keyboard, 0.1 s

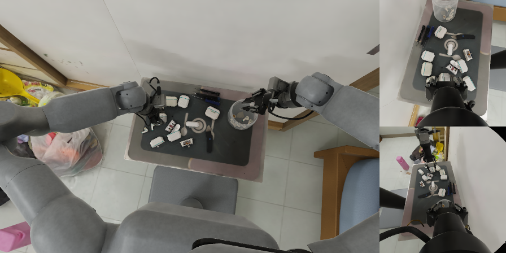R 203 872 271, -49 87 12, 25 1 97, 22. L -114 1000 255, 26 97 1, 6 -1 -100, 44. Camera 1023, 0 98 21, 100 0 0

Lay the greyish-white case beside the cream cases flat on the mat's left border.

R> x1 L> a12 r14 w3 q3 x24
